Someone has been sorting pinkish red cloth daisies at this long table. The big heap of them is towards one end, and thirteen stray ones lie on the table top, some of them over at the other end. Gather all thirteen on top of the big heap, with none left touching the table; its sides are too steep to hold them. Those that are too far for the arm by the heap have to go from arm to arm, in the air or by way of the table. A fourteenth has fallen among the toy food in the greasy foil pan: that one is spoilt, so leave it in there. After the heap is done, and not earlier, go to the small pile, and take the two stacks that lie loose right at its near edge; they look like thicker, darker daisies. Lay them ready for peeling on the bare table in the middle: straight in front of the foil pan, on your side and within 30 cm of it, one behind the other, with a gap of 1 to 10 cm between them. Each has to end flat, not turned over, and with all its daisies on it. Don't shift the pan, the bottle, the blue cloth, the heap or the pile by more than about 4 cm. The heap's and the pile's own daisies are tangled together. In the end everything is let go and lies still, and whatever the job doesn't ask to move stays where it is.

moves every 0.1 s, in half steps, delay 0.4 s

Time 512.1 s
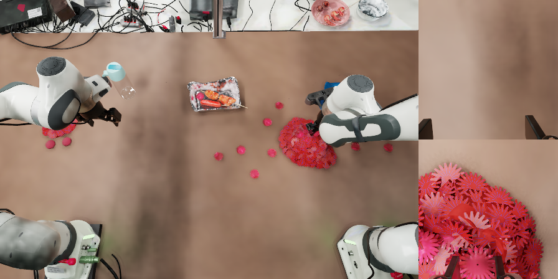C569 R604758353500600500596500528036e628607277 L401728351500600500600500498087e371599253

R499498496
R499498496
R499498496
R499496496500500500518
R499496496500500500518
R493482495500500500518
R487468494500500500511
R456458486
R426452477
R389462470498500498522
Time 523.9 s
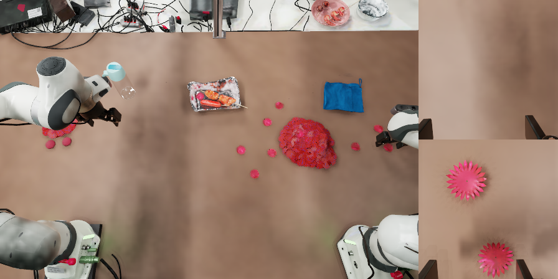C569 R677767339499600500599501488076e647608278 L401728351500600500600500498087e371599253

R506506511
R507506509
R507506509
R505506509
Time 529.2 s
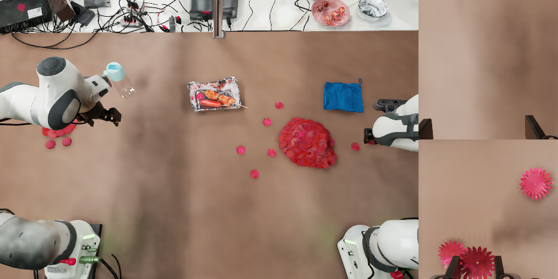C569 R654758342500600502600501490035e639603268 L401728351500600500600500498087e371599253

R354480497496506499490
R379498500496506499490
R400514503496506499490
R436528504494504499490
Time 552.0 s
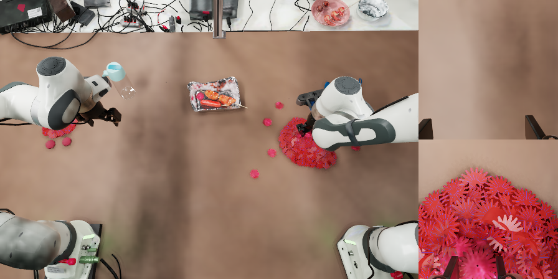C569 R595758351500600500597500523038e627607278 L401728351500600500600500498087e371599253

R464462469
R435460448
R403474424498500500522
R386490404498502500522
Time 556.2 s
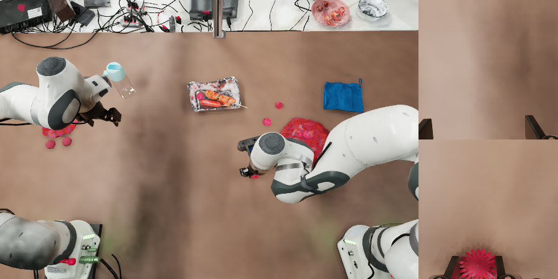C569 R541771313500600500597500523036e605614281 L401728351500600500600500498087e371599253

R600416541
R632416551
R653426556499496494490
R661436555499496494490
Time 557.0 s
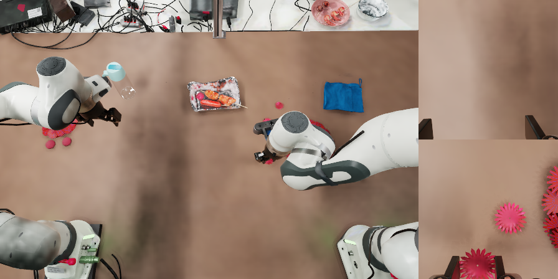C569 R559756327499600500598501521036e617606271 L401728351500600500600500498087e371599253

R646472553498494498490
R640486550
R612514536496496499490
R586536525496496499490
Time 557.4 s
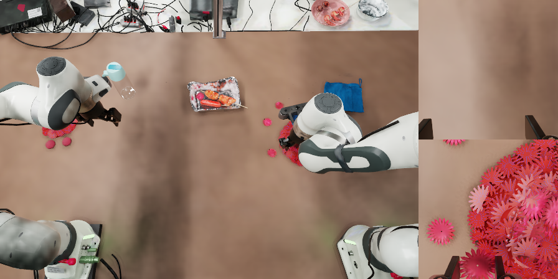C569 R578751336499600501598500521036e623603265 L401728351500600500600500498087e371599253

R552546511496494501490
R525552507496494501490
R510546503496494503490
R504536503498494502490
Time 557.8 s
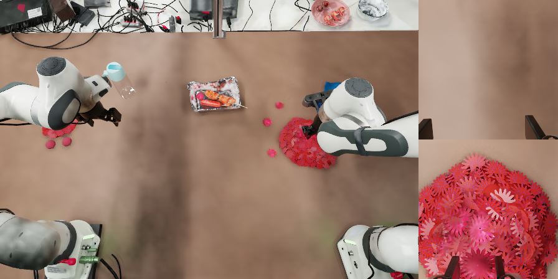C569 R600749346501600501598499520036e627603265 L401728351500600500600500498087e371599253

R505524505
R505514507
R505508507
R505506507
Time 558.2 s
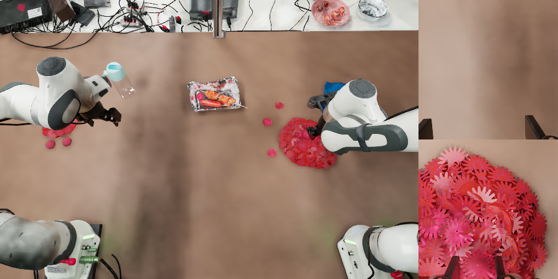C569 R603754346500600500598500521036e628604269 L401728351500600500600500498087e371599253

R505506507
R505506505
R503504504
R500504502
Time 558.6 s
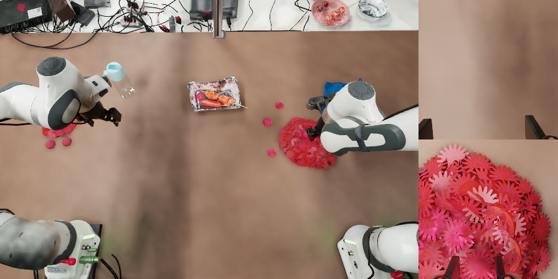C569 R603756346500600500598500521036e628604271 L401728351500600500600500498087e371599253

hold
R496500501
R496498499
hold
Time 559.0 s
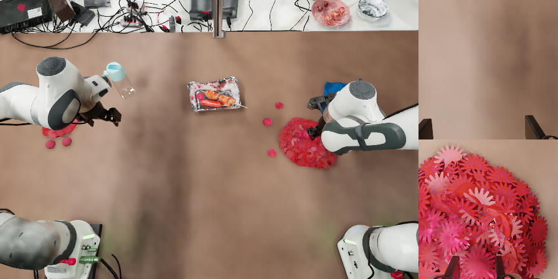C569 R604757347500600500597500523036e629605272 L401728351500600500600500498087e371599253

hold
hold
hold
hold
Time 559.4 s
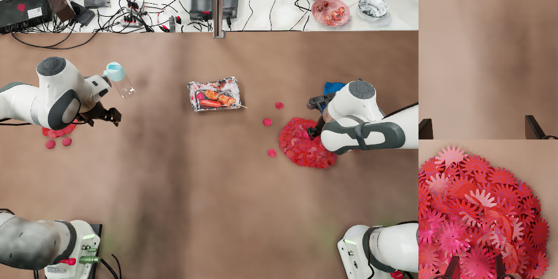C569 R603757347500600500597500523036e629605273 L401728351500600500600500498087e371599253

R500498498500500498518
R500496498500500498518
R508484497500500500518
R514470496500502500511
R547464492500504500500
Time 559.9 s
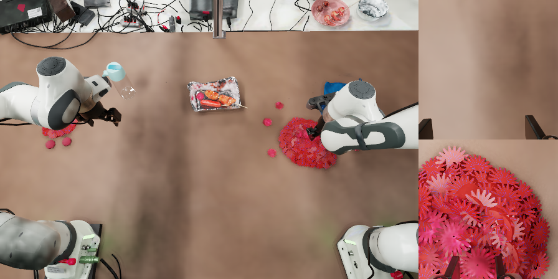C569 R603757347500600500597500523036e629605273 L401728351500600500600500498087e371599253

R579462484498508498500
R605476474498514498522
R621492466498520498522
R622508462498526500518
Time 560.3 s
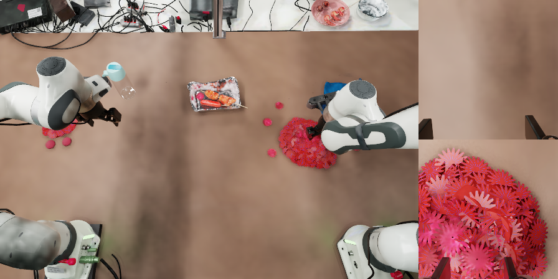C569 R604756348500600500597500523054e629605272 L401728351500600500600500498087e371599253

R618520462498530500508
R611528467500530502500
R607536470502530502500
R598548475502524502500
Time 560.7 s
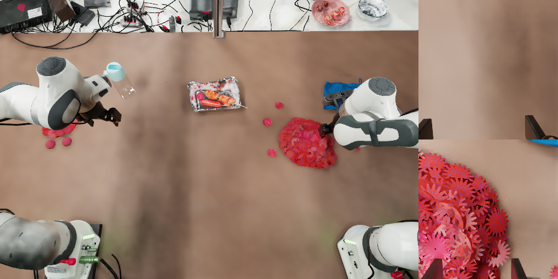C569 R619754347501600500599499516072e631603268 L401728351500600500600500498087e371599253

R590560476500518502500
R568564483500510502500
R551566487
R529556492
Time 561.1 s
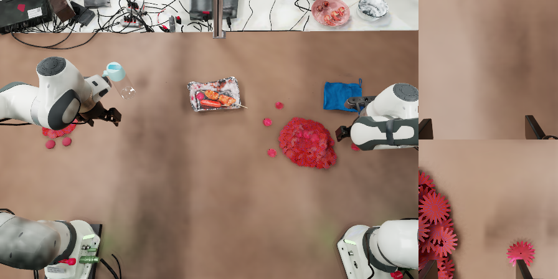C569 R636757343501600499600499500076e635603268 L401728351500600500600500498087e371599253

R516546496
R510534499
R508524503
R509514505
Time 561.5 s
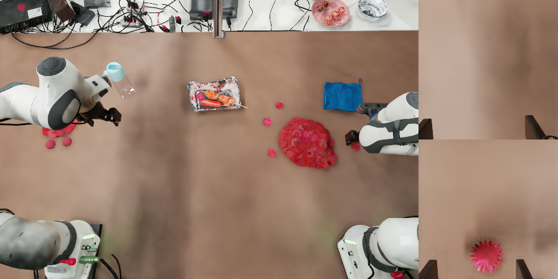C569 R646765340500600500600500493076e639606274 L401728351500600500600500498087e371599253

R509510505
R508506503
R508506503
R508506501
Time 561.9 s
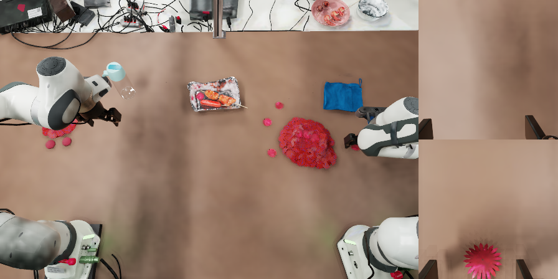C569 R647770340499600499600501493076e641608279 L401728351500600500600500498087e371599253

R506506501
R504504501
hold
hold
R496500501
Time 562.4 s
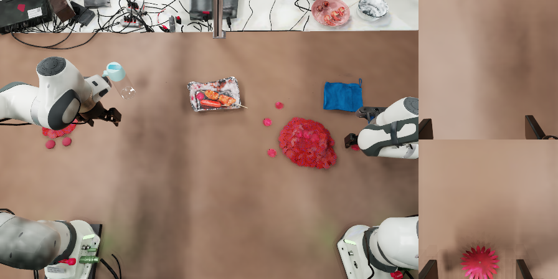C569 R648770340499600500600501493076e641608280 L401728351500600500600500498087e371599253

hold
hold
hold
hold
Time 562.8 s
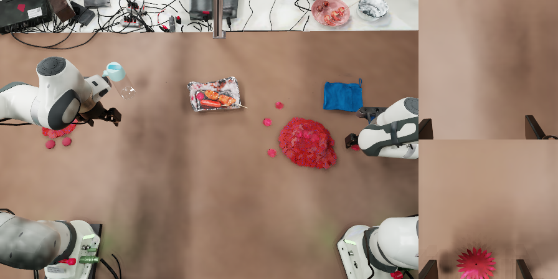C569 R648770340500600500600500494076e641608281 L401728351500600500600500498087e371599253

hold
R500500500500502500460
R500500500500502500460
R500500500500502500460
R498500500500500500460
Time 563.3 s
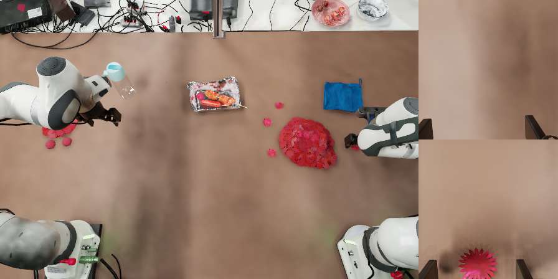C569 R648770340500600500600500494076e641608281 L401728351500600500600500498087e371599253

R498500500500500500460
R498500500500500500460
R494484499500502500464
R492468499500502500465
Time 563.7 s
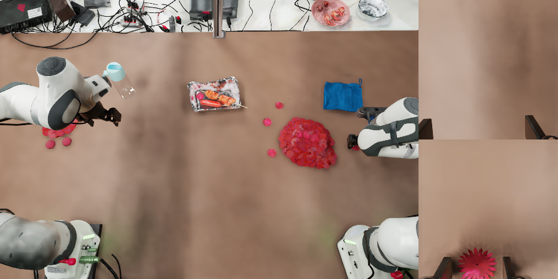C569 R648770340500600500600500494046e641608281 L401728351500600500600500498087e371599253

R468444500500502500465
R443420499
R409408496
R386404493
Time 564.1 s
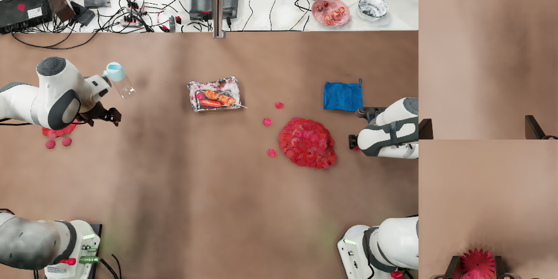C569 R648770340500600500600500494035e640608279 L401728351500600500600500498087e371599253

R373412487
R370422481
R372434479
R372442481
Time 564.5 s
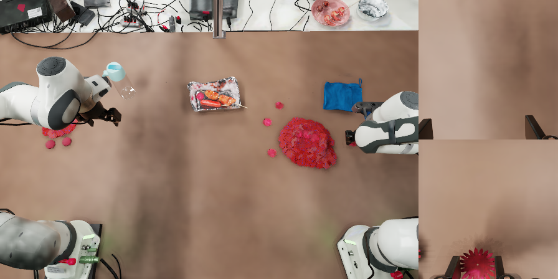C569 R640763343500600501600500495035e637605274 L401728351500600500600500498087e371599253

R373458485
R371468489
R390496492496504499490
R412520493496504499490
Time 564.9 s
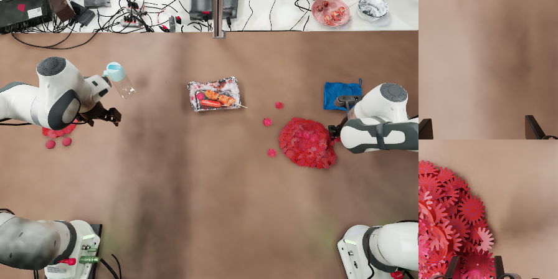C569 R620753344499600501600501495035e631602265 L401728351500600500600500498087e371599253

R447538495494504499490
R472546500494504499490
R486540504
R493532505
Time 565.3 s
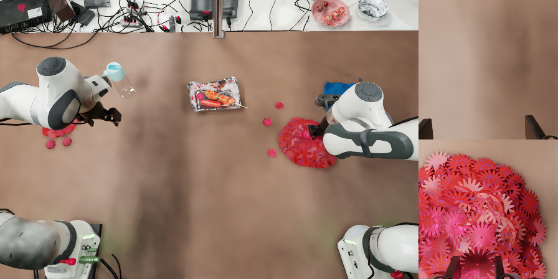C569 R601750343499600502600501495035e628602262 L401728351500600500600500498087e371599253

R497518506
R499508506
R501502508
R503500506
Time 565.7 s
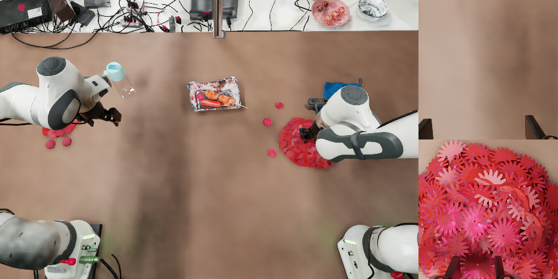C569 R596755341500600500600500495035e627604268 L401728351500600500600500498087e371599253

R503500506
R504500503
R504500503
R504500503
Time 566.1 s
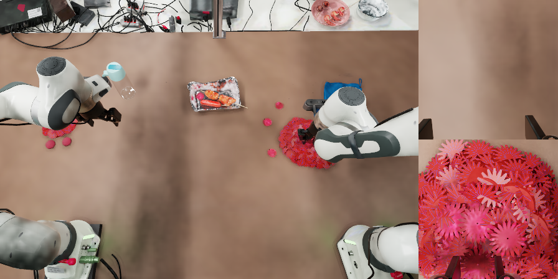C569 R595757342499600500600501494035e627604271 L401728351500600500600500498087e371599253

R504500501
hold
hold
hold
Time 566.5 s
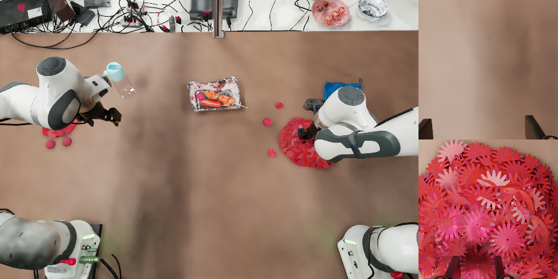C569 R595757342500600500600500494035e627604271 L401728351500600500600500498087e371599253

hold
hold
R498498498500500500519
R498498498500500500519
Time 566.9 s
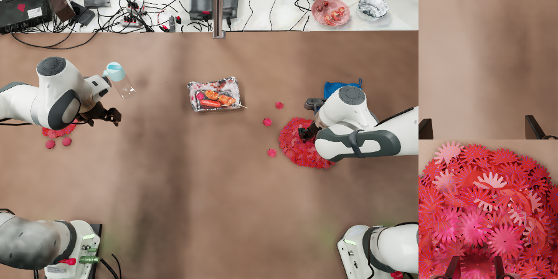C569 R596757343500600500600500493035e627604271 L401728351500600500600500498087e371599253

R497484504500500500519
R495472511500500500511
R483464541
R470458566500498500500
R455470599498494500522
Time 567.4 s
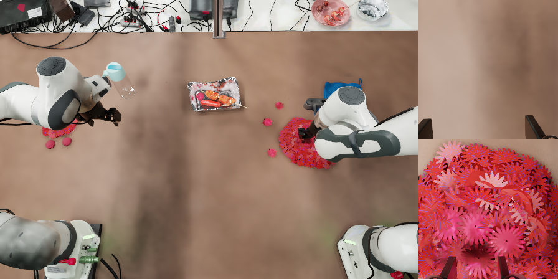C569 R596757342500600500600500493047e627604271 L401728351500600500600500498087e371599253

R444488622498488500522
R435516636496484501519
R430538642494484501509
R428560641494484499500
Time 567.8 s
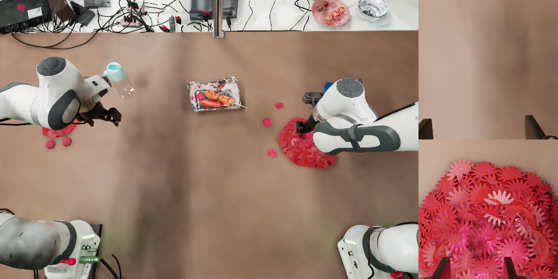C569 R593752349500600501600500494055e627605272 L401728351500600500600500498087e371599253

R430572640494482499500
R441582621496486499500
R451588603496488499500
R465584573496490499500
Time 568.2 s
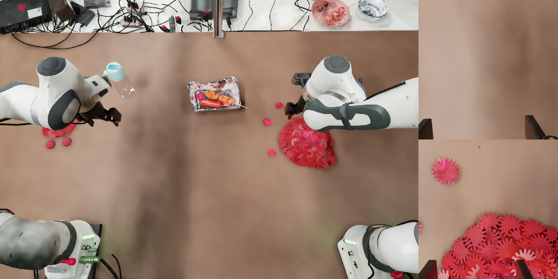C569 R585750368500600502600500501076e626610284 L401728351500600500600500498087e371599253

R477578552497492496500
R484560532497494496500
R490546519499494496500
R494530513499494496500
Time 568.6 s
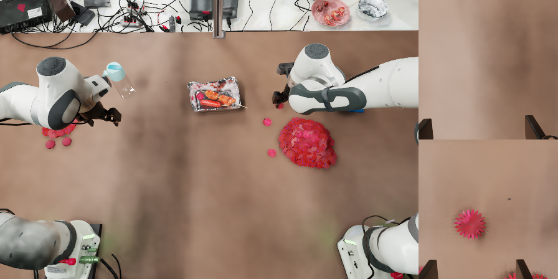C569 R577760384499600501600501505076e623622300 L401728351500600500600500498087e371599253

R495520509500494498500
R497512504
R498506502
R498504502502494498500
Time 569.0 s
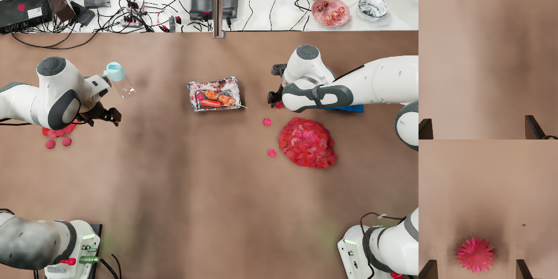C569 R575770389499600499600501506076e621631307 L401728351500600500600500498087e371599253

R498504500501494496500
R500504500501494496500
R498504500
hold
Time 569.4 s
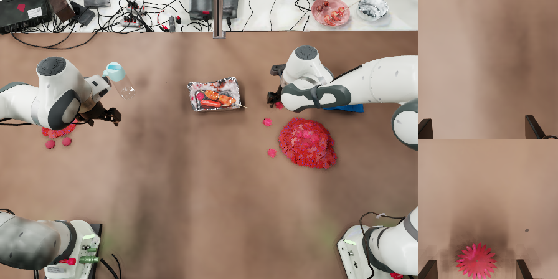C569 R575770390499600499600501506076e621632308 L401728351500600500600500498087e371599253

hold
hold
hold
hold
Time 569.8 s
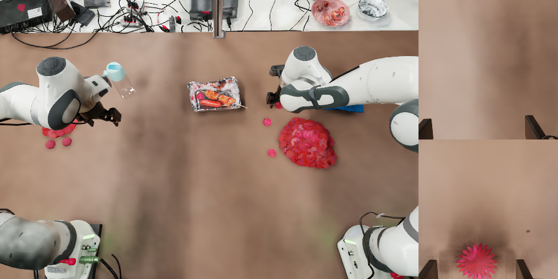C569 R574771390501600500600500508076e620632308 L401728351500600500600500498087e371599253

R500502498498502502460
R498502498498502502460
R498502498498502502460
R498500498498502502460
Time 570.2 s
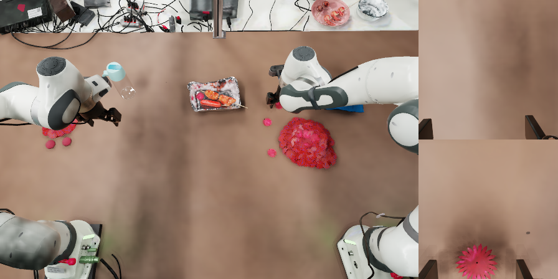C569 R575771390501600500600499509076e619632308 L401728351500600500600500498087e371599253

R498500498500502502460
R500500498500500502460
R503486494500500500465
R505470491500500500465
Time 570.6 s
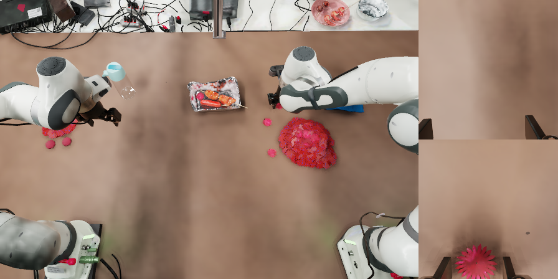C569 R575771390501600500600499509047e619632308 L401728351500600500600500498087e371599253

R518444471500500500465
R532418451
R559400410
R580390374
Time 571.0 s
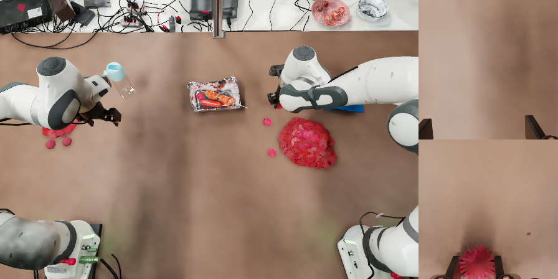C569 R574771390500600500600500508034e620631307 L401728351500600500600500498087e371599253

R599396346
R610404328
R610428326
R605448333
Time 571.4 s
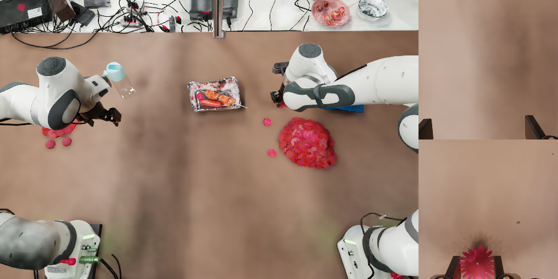C569 R577763387499600500600501508034e622626303 L401728351500600500600500498087e371599253

R588482359
R572510386
R546524423
R528532450
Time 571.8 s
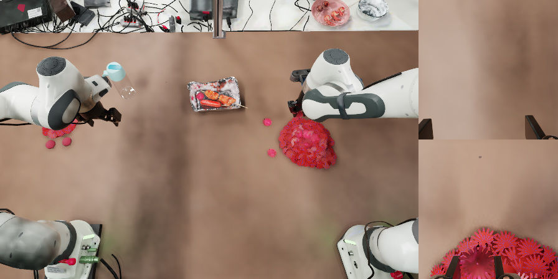C569 R590752368499600497600501508034e627612286 L401728351500600500600500498087e371599253

R517522474
R512516486
R511508494
R510506497
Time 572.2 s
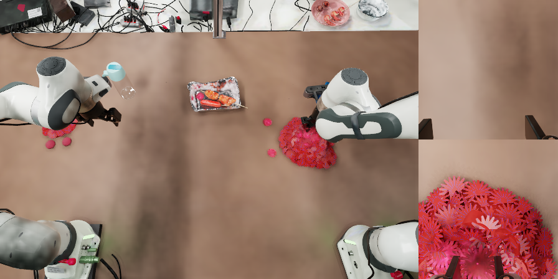C569 R599754353500600498600500508034e628606276 L401728351500600500600500498087e371599253

R510502499
R510502499
R510502499
R510502499
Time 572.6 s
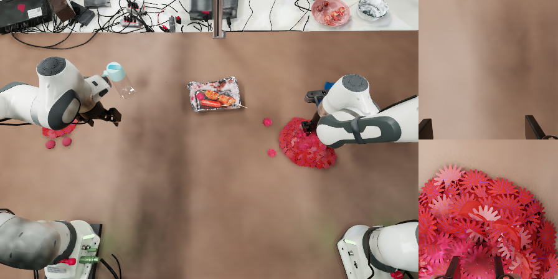C569 R600757351500600498600501508034e628606276 L401728351500600500600500498087e371599253

R510500497
R507500495
R504498497
R502496498
R500494500
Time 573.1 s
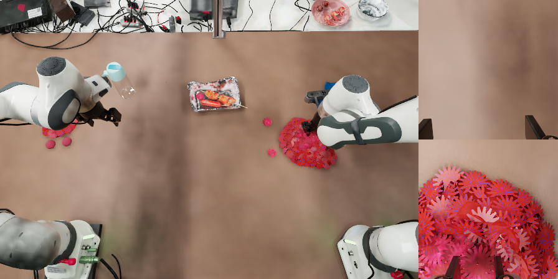C569 R600757351500600499600500509034e629606276 L401728351500600500600500498087e371599253

R500494500
R500494500
R500494498
R500496498
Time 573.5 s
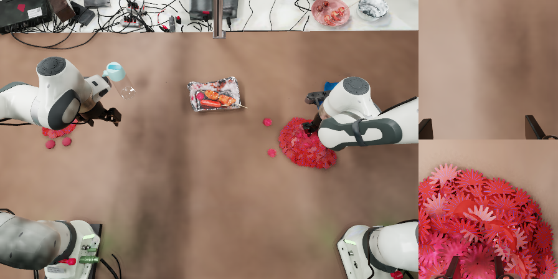C569 R601757350500600500600500509034e629606276 L401728351500600500600500498087e371599253

R500498498
hold
hold
hold
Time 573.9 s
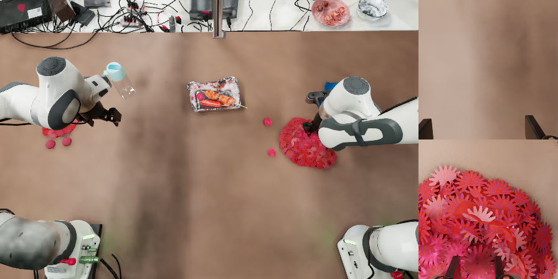C569 R601757351500600500600500508034e629606276 L401728351500600500600500498087e371599253

R498498498498500500519
R498498498498500500519
R496484501498500500519
R492468501498500500512
R464458515
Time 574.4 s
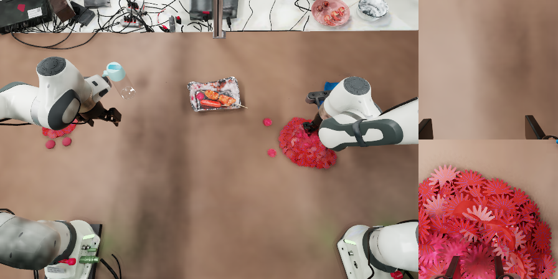C569 R601757351500600500600500508034e629606275 L401728351500600500600500498087e371599253

R435452529
R401472545498498502522
R376494555496498503522
R365518562494496503519
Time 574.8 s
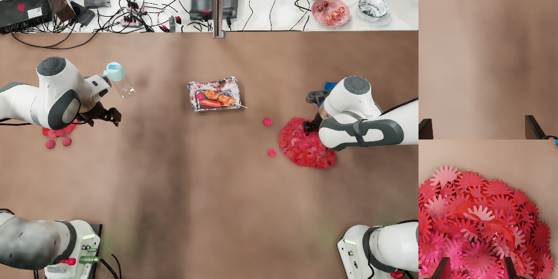C569 R601755351501600501600499509054e628606274 L401728351500600500600500498087e371599253

R362540569494496501509
R365558574492496501500
R367568576492496501500
R390586567492496501500
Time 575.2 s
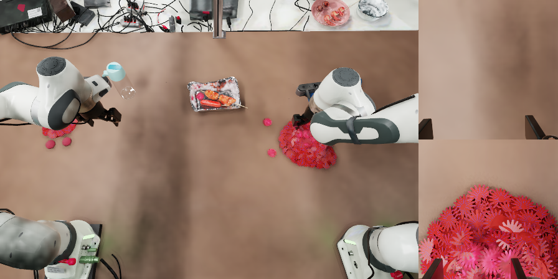C569 R586748356501600503599499510076e625607276 L401728351500600500600500498087e371599253

R411600560492498499500
R444602546494500499500
R465598537
R482582529
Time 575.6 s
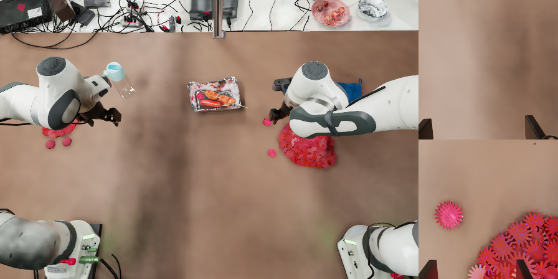C569 R569752363500600503599500513076e621612285 L401728351500600500600500498087e371599253

R487566526
R489550522
R490538519
R490530517
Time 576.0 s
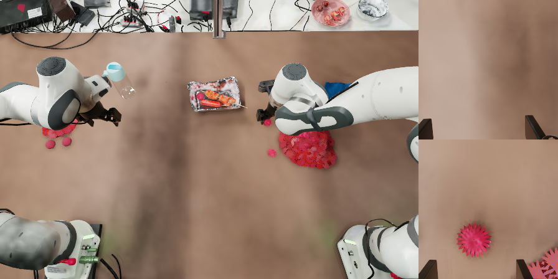C569 R561763367500600500599500514076e617620296 L401728351500600500600500498087e371599253

R492526515
R492524515
R494524513
R494524513
